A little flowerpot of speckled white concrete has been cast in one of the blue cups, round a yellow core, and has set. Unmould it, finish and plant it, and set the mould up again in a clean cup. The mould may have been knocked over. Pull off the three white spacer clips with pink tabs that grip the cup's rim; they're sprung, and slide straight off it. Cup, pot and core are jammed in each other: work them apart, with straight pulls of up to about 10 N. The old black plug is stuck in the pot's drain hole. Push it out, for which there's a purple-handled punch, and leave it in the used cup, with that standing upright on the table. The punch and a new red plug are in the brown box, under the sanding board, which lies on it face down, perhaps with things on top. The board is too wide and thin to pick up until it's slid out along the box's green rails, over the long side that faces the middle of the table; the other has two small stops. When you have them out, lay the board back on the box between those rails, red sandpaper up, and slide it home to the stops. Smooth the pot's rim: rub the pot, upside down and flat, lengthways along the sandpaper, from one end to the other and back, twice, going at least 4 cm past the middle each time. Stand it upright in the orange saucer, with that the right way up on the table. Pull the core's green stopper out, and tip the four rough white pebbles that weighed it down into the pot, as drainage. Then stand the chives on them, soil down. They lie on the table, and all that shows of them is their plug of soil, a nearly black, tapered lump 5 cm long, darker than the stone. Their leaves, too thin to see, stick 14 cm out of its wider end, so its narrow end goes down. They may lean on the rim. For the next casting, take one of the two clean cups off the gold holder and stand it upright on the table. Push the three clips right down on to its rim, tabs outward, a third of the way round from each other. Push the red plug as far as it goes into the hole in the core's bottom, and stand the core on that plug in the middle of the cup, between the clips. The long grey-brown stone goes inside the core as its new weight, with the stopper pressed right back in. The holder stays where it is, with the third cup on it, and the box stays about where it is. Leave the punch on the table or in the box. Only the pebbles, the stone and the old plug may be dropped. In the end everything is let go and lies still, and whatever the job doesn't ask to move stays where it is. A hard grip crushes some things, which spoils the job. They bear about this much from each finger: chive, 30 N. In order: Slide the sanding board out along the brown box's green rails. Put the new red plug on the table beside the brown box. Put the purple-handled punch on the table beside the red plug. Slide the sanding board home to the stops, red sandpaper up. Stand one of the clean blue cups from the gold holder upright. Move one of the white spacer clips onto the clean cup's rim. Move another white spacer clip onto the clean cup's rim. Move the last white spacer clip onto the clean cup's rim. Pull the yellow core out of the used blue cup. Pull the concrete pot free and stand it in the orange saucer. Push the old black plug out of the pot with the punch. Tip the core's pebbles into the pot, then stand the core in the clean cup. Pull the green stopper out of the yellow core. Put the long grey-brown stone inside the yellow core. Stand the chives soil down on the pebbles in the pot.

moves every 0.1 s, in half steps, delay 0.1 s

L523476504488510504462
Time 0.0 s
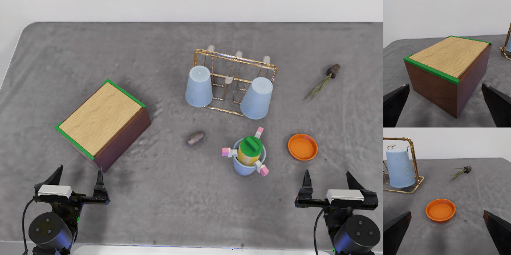C563 R575687310507527596600502492094 L424685317505522598600505494095

L546452509479520510462
L560442518480524511476
L559458525480522513494
L537480518486514511500
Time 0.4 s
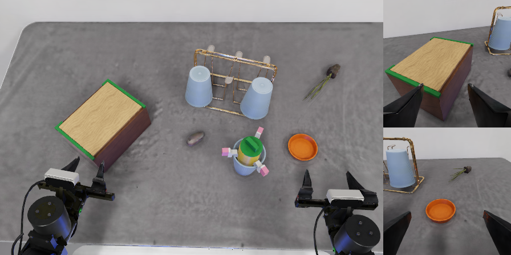C563 R575687310507527596600502492094 L435677320518537591597508478058

L540492522487514510500
L554500530484518511500
L547498529487514510500
L549504528491516508500
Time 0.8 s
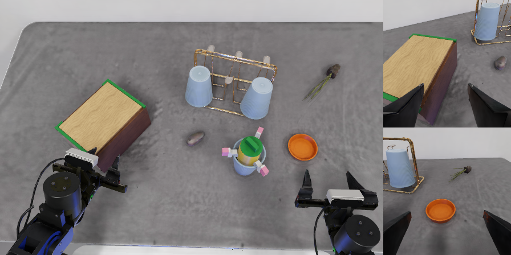C563 R575687310507527596600502492094 L443678324524547585594511468057

L554520530489518508500
L556522529489518508500
L557524527487520508500
L559528527485522509500
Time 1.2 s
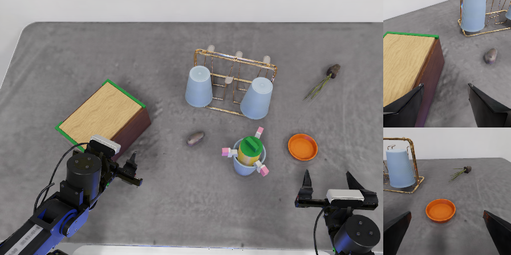C563 R575687310507527596600502492094 L453683328529557577589513457057

L548524520487520506500
L552524520487522506500
L560528522483526509500
L543522515487520508500
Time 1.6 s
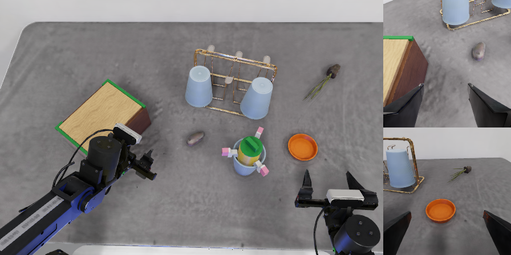C563 R575687310507527596600502492094 L463689333536567565582511444057

L543520515485522509500
L554522519482526511500
L566526521476530512500
L566528519476532512500
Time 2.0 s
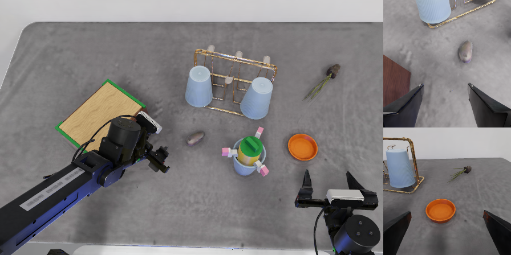C563 R575687310507527596600502492094 L474693337540577549571508430057

L540520510483522509500
L533520505485518507500
L538520510487518506500
L540522510487518506500
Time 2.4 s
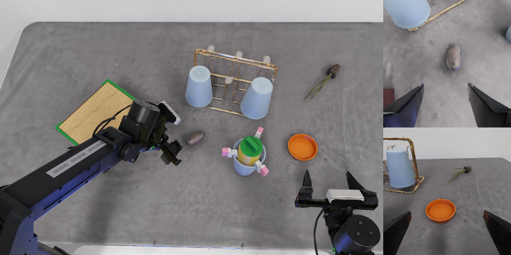C563 R575687310507527596600502492094 L483696341542583536561504421057

L529518505489514506500
L521518503492510503500
L515520504494506503500
L513522504496504501500
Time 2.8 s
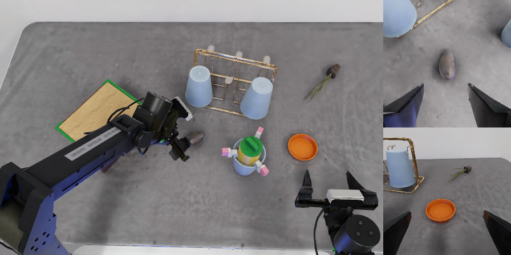C563 R575687310507527596600502492094 L487699342542586530556501417057

L513518504
L513516506498504500500
L515514506
L513514506
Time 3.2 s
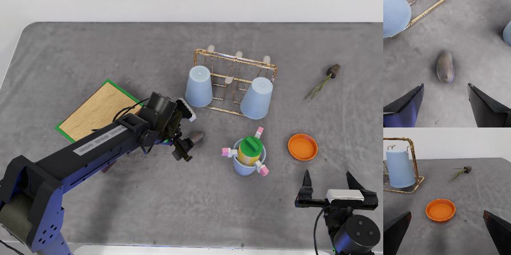C563 R575687310507527596600502492094 L489702342542586528555500417057

L511512504498504500500
L507508505
L504506501
L502506500
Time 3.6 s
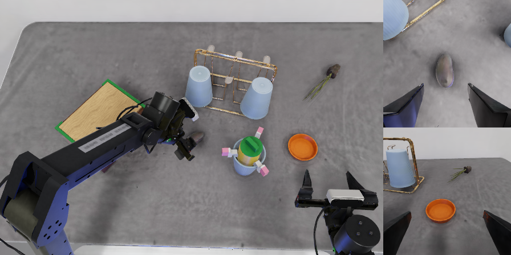C563 R575687310507527596600502492094 L490703343542586528555500416057

L502506500
L502506500
L502506500
hold
hold
